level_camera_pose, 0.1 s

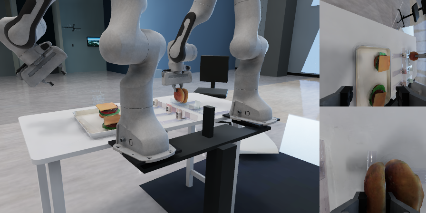R 110 257 1389, 9 99 -10, 85 -2 52, 17. L -449 139 1031, 56 76 32, 66 -65 39, 59. Camera 349, 0 25 97, 100 0 0
R527564597509599490585498552017 L388535508556576532566435539059

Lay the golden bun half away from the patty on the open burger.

R527563597509599490585497552018
